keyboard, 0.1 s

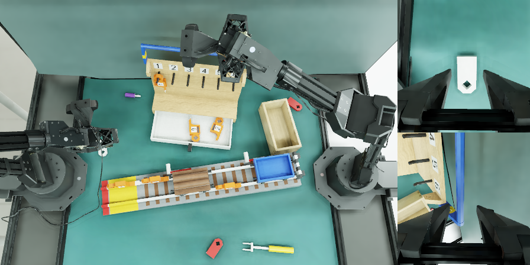R 95 693 461, 6 86 51, 9 -51 86, 34. L -314 995 314, -6 96 26, 98 0 22, 39. Camera 1035, 1 94 33, 100 -1 0

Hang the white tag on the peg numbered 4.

L> f1 w1 x2
